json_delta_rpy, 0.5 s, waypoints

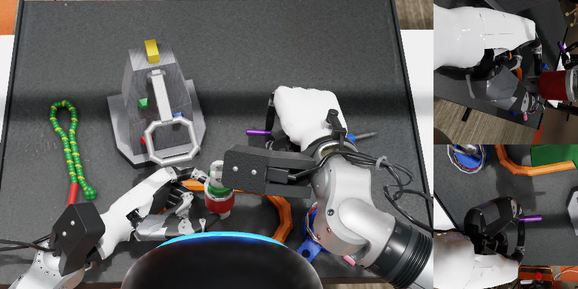R 363 -80 115, 17 34 -92, 99 -6 16, 6, tips 5 90 179, -5 114 176, -14 82 116, -32 84 115, -51 89 116. L 258 -9 119, -9 -99 11, -97 11 21, 28, tips -3 -78 183, -12 -123 179, -21 -81 116, -38 -83 114, -56 -87 113. Camera 2 17 861, 42 -3 -91, -1 -100 3

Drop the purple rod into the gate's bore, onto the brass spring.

{"right": {"position": {"x": -16.2, "y": 13.6, "z": 66.8}, "rotation": {"roll": -12.9, "pitch": -9.2, "yaw": 18.0}, "grip": 0.00, "thumb": {"thumb_x": 0.0, "thumb_y": -0.2, "thumb_z": 0.1}, "index": {"index_x": 0.0, "index_y": 0.7, "index_z": 0.3}, "middle": {"middle_x": 0.0, "middle_y": 0.1, "middle_z": -0.2}}, "left": {"position": {"x": 0.1, "y": 0.4, "z": -2.1}, "rotation": {"roll": 0.3, "pitch": 0.3, "yaw": 0.1}, "grip": 0.00, "thumb": {"thumb_x": 0.0, "thumb_y": 0.7, "thumb_z": 0.2}, "index": {"index_x": 0.0, "index_y": 0.6, "index_z": -0.1}}}
